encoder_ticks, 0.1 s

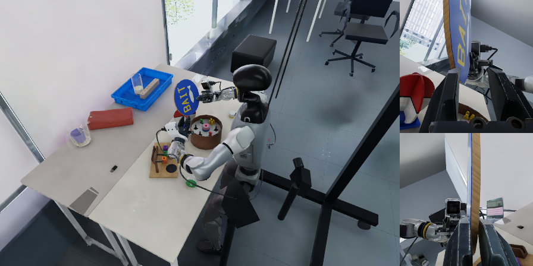R joints -19 -66 26 -9 99 -4 52, 279 -94 226, 36 86 36, 88 -18 -44, 6. L joints -55 70 -75 -4 -112 -18 -61, 274 46 221, 16 -93 33, -90 1 44, 25. Camera -102 813 966, 26 -66 -70, -93 -38 1
1835,1301,2345,1946,3170,2001,2639,6,1417,2844,1192,1999,777,1848,1351,25

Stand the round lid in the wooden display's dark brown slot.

1856,1323,2289,1921,3206,2042,2624,0,1446,2791,1284,2059,769,1955,1322,26
